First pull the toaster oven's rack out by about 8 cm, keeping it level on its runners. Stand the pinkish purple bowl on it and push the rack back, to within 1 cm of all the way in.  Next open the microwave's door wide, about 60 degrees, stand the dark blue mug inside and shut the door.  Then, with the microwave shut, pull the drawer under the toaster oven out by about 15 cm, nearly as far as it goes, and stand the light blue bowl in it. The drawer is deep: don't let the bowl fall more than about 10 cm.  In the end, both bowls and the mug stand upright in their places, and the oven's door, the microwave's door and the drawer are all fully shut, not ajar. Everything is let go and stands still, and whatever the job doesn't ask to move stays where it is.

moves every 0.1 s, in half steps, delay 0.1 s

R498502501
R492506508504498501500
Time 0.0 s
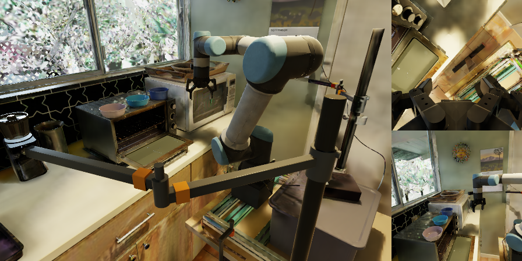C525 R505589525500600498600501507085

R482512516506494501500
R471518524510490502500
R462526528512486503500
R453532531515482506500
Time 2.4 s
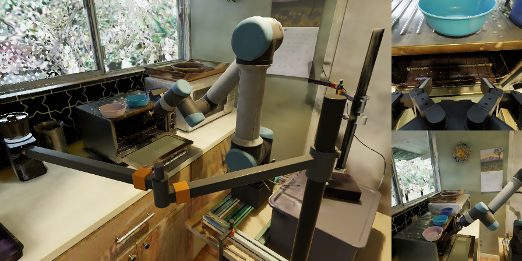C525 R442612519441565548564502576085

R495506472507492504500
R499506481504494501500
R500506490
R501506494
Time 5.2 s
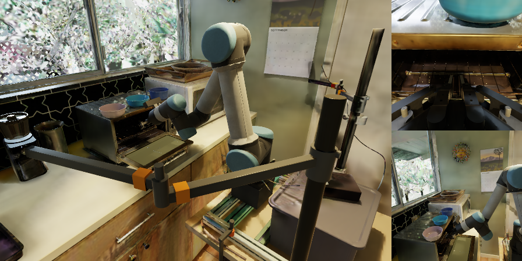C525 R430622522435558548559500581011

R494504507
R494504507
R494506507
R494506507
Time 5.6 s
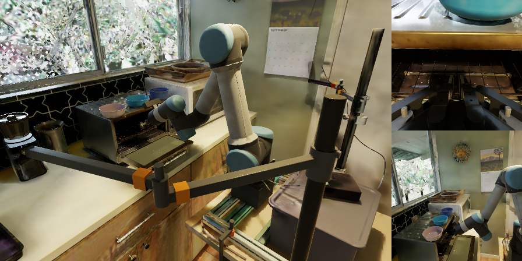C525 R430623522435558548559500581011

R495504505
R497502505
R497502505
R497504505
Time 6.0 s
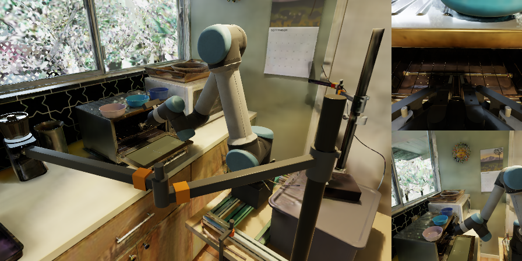C525 R429624523435558548559500581011

R495504505
R495502505
R495502505
R495502505
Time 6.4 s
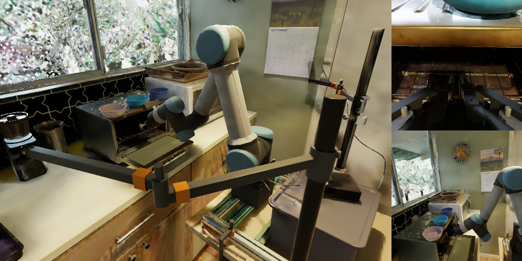C525 R429625523435558548559500581011

R495504505
R497504505501500502500
R497504505
R497502503
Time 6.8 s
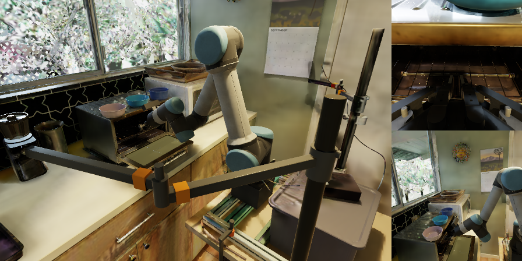C525 R428626524434558548559500581011

hold
hold
hold
R500498502500500500489
R500500502500500500489
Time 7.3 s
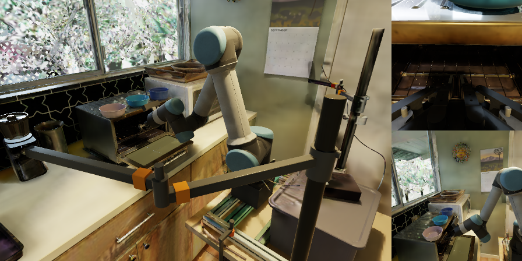C525 R428626524434557549559500581011

R500500502500500500490
hold
hold
hold
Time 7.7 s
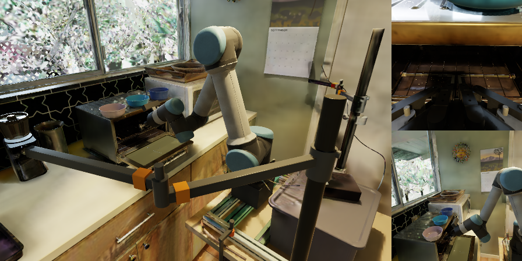C525 R428626524434557549559500581003

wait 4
R510500492
R520500485
R523500481
R523500481
R524500479
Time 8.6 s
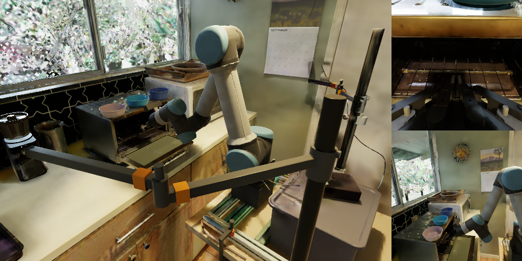C525 R431626522434557549559500581003

R524500479
R521498481
R519498480
R519500480
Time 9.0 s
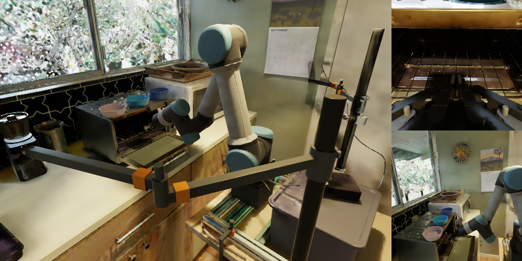C525 R434626519434558549559500581003

R517500484
R516498485
R514498485
R514498487
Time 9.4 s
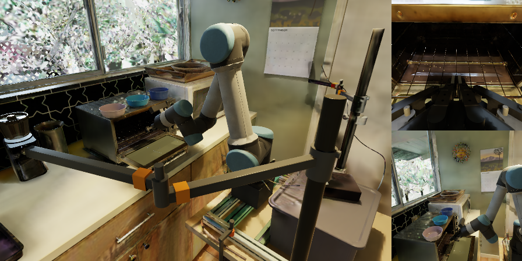C525 R438626517434558549559500581003

R511498488
R511498488
R511498488
R509498490
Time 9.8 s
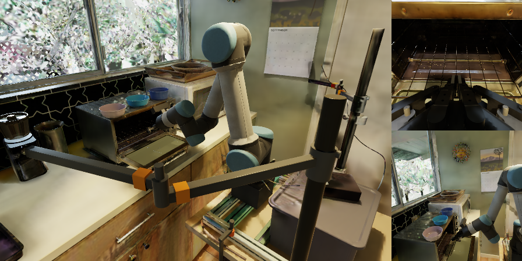C525 R440626515434558549559500581003

R506498491
R506498491
R506498491
R506498491
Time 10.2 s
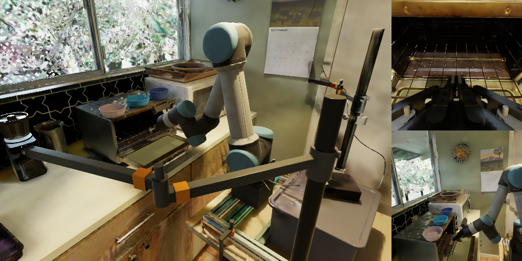C525 R441626514434558549559500581003

R506498493
R506498493
R506498493
R506498493
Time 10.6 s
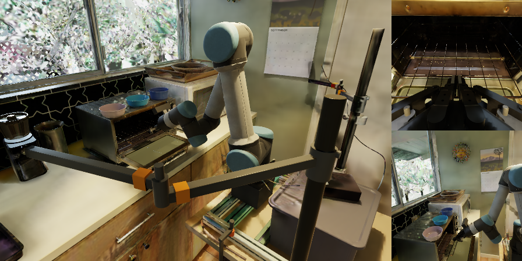C525 R442626513434558549559500581003

R506498493
R504498493
R504498493
R506498493
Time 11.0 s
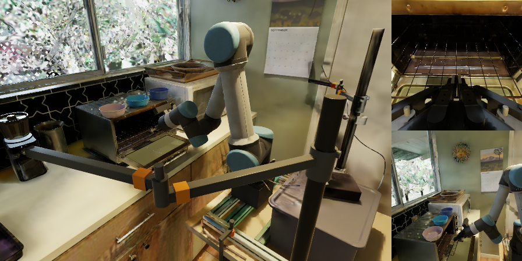C525 R443626513434558549559500581003

R506498493
R506498493
R504498493
R503498495
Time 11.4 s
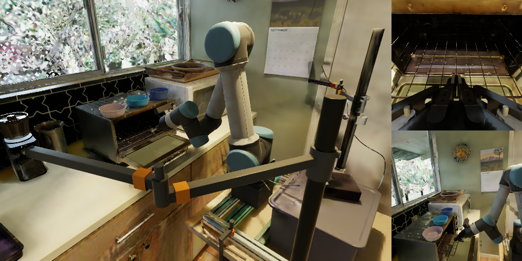C525 R444626512434558549559500581003

R501498496
hold
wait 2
R500498498502500500514
R500498498502500500514
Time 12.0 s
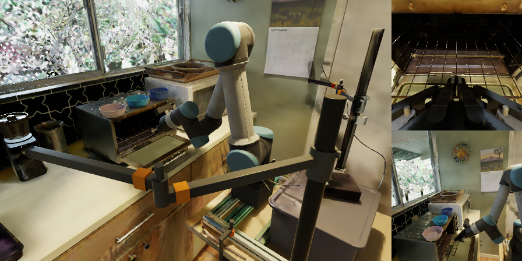C525 R444626512434558549559500581003

R500498498500500500514
hold
R502490499
R507478498499500498500
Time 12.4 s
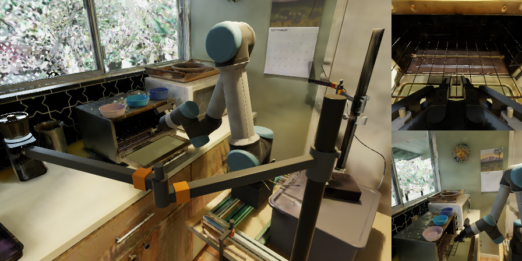C525 R444625511434557549559500581017

R508468494
R505478495
R502480499494500492500
R504478499489500485500
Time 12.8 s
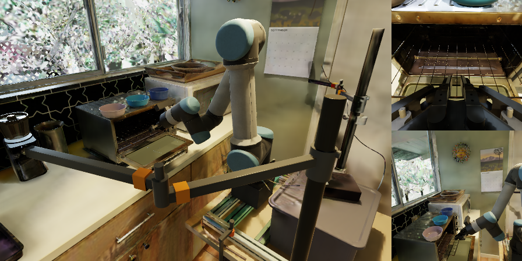C525 R445621511435559548559500581017

R504466499486500480500
R502478499491500487500
R502476500489498485500
R502476499486498482500
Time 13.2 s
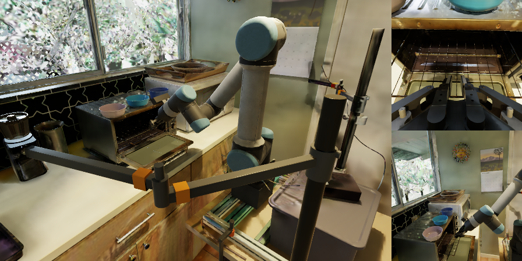C525 R446617510441569543559499581017

R504464499483498477500
R502476500491500487500
R500488502
hold
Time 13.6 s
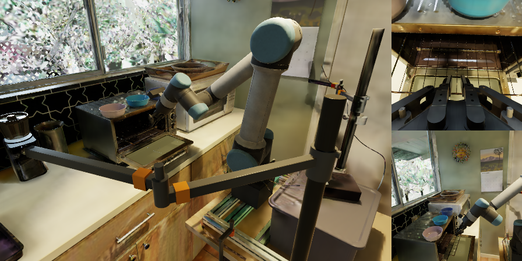C525 R446613510449578537558500582017

hold
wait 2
R479472503495498503500
R432408508487496511500
R399346508481494520500
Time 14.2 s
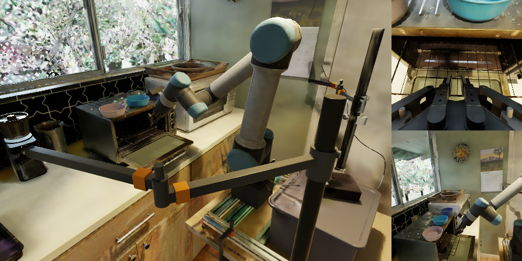C525 R444610510448578535557502582017

R413350503483494518500
R459418500491496510500
R490476500
hold
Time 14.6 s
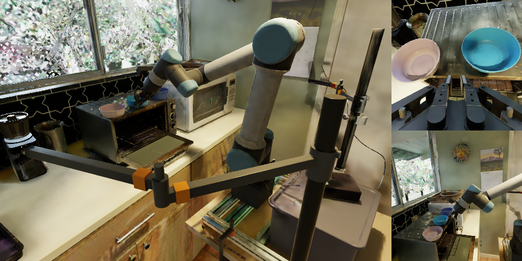C525 R431589510440575527554514583017

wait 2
R467480502492500506500
R405446501479500517500
R383434499474498520500
R424458497484498513500
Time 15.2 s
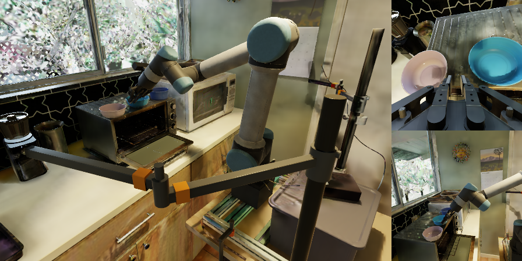C525 R421583511435573521553524582017

R478490497495500503500
hold
hold
hold
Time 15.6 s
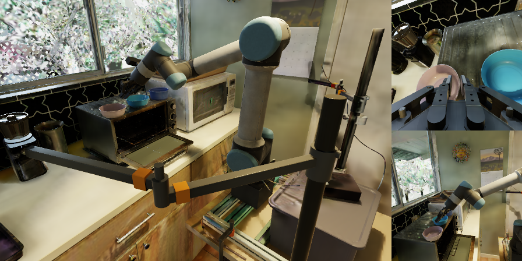C525 R415579511432571518552529580017

hold
R497510497500498500509
R495520497500498500509
R495524497500500500508
R495522497
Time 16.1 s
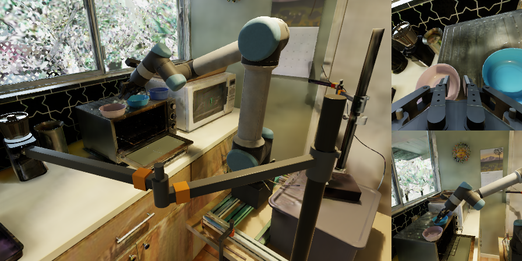C525 R414581510432571517551529581026

R494520499
R494518500
R494518500
R496516501
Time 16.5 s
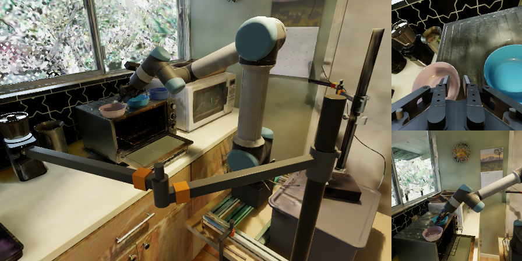C525 R413585510432571518552529581026

R496516499
R496512501
R496510501
R498510501
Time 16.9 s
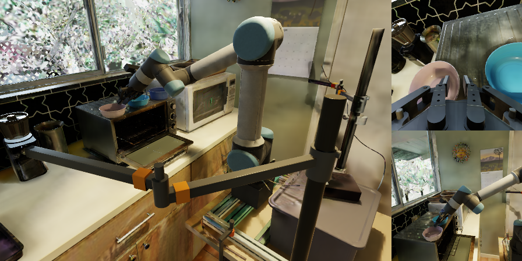C525 R412587510432571518552529581026

R498508501
R498510501
R498508501
R498508500
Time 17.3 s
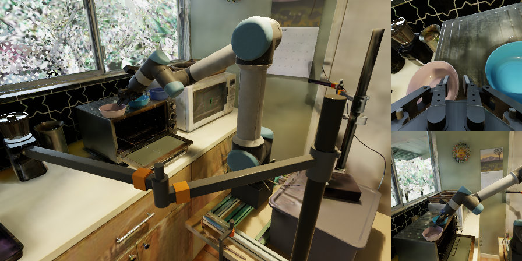C525 R412588510432571518552529581026

R498508500
R498508500
R498508501
R498508500
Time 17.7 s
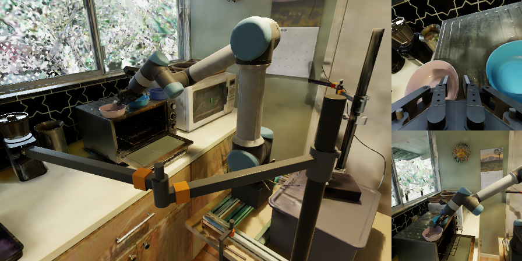C525 R411589510432571518552529581026

R498508500
R498508500
R498508501
R498508501
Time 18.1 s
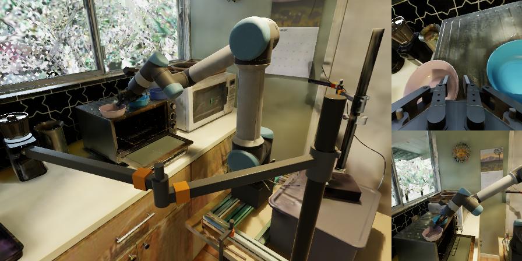C525 R411590510432571518552529581026

R498506501
R498506500
R500504500
hold
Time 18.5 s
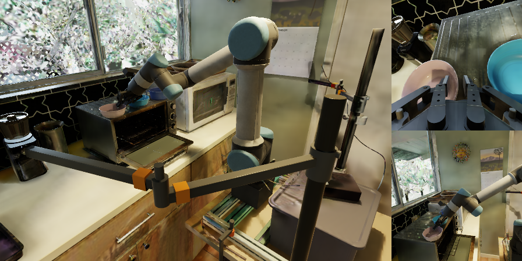C525 R411591511432571518552529581026

hold
hold
R500502500500500500474
R500502500500500500474
R500502500500500500475
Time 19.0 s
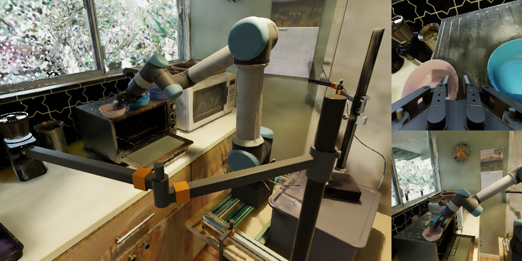C525 R411591511432571518552529581017

R500500500500500500490
R500500500500500500494
R500500500500500500494
R500500500500500500494
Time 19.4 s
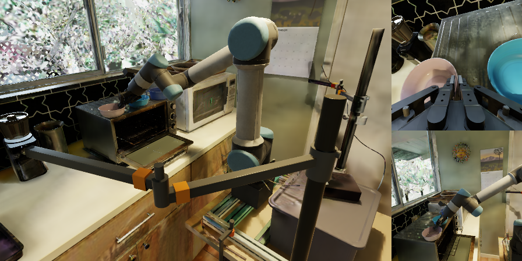C525 R411591511432571518552529581006

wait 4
R502488499
R505476497
R505470495
R508470494
R513470491
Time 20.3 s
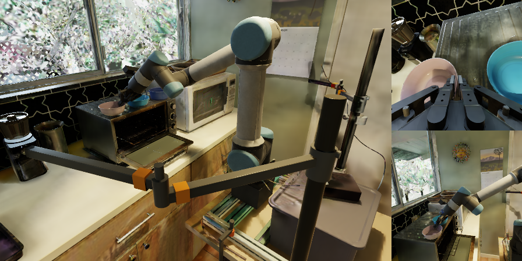C525 R411589510432572518552529581006

R515468489
R516470485
R518474484
R518476484
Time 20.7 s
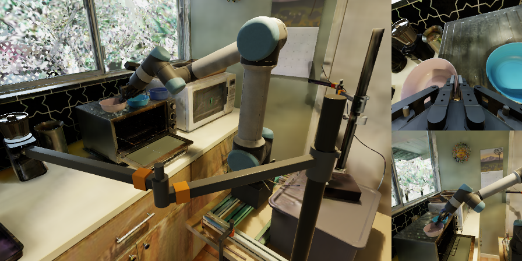C525 R414584508432571518552529581006

R513486489
R505492495
hold
R500496498
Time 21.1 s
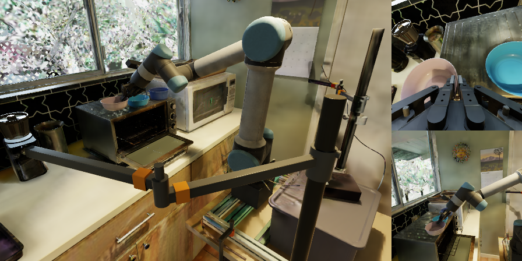C525 R416582507432571518552529581006

R500496498
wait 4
R516506496
R552522488500496500494
R599544475500494498494
R631564463500492498494
R637576454500492498494
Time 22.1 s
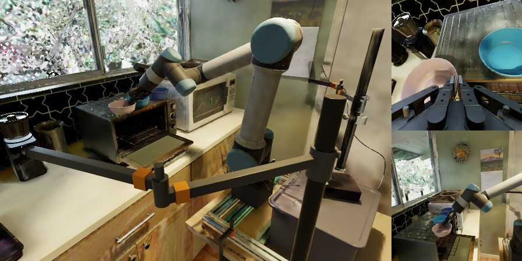C525 R428587503432572516550529582006

R619572454500492500494
R576552468
R535524484
R509506498
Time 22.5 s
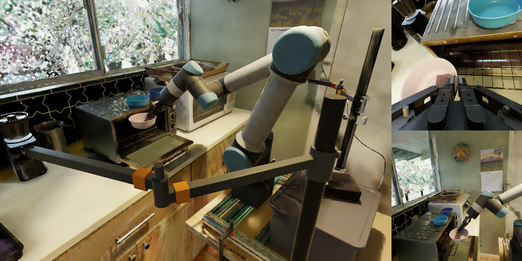C525 R447598496432572513546528584006

hold
hold
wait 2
R497518536
R496556614500508502494
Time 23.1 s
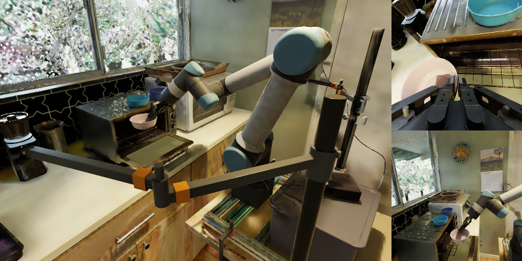C525 R447599496432572513546528584006

R506590683500512502494
R517584669500512502494
R514546590500506502494
R505514522
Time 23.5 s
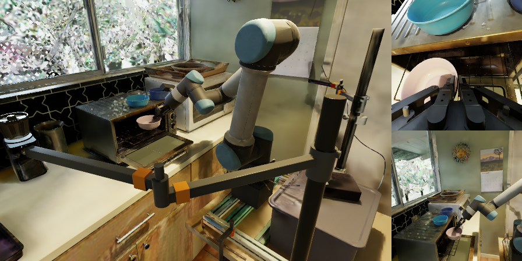C525 R449611522432571517551529581006

R500502500
hold
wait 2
R493506504
R485508509
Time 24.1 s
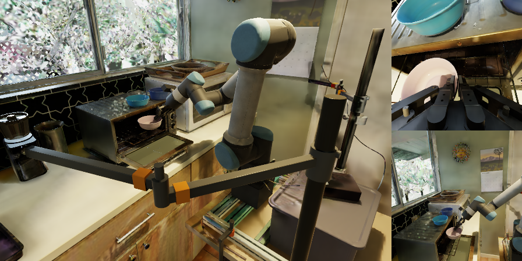C525 R449612524432571518551529581006

R480510514
R483508512
R483508512
R485506511
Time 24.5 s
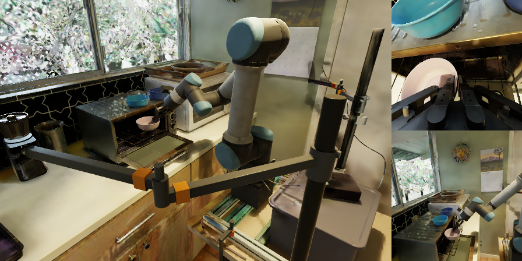C525 R446614526432571517551530581006

R485506511
R487504509
R488504507
R490504508
